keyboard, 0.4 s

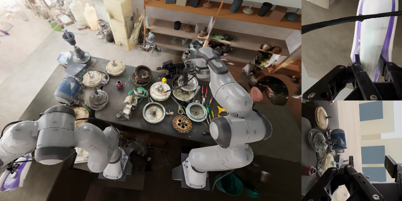R 67 707 618, -98 21 -7, -22 -97 11, 56. L -830 960 49, -27 89 -36, 96 24 -12, 32. Camera 1180, 2 87 50, 100 -2 0

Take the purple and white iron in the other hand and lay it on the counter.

R> x1 L> a1 f46 s3 i2 q2 j1 x32
